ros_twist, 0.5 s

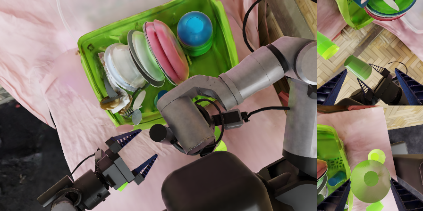R 204 -131 301, -10 -33 -94, -98 22 3, 76. L 260 24 258, 27 -96 -11, 71 12 69, 102. Camera 134 48 1278, 20 -10 -97, -44 -90 0

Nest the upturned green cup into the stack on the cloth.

right_twist: {linear: {x: -0.065, y: -0.045, z: -0.071}, angular: {x: -0.43, y: 0.02, z: 0.02}}
right_gripper: {position: 0.059}
left_twist: {linear: {x: 0.002, y: 0.075, z: -0.058}, angular: {x: 0.38, y: -0.04, z: -0.27}}
left_gripper: {position: 0.103}
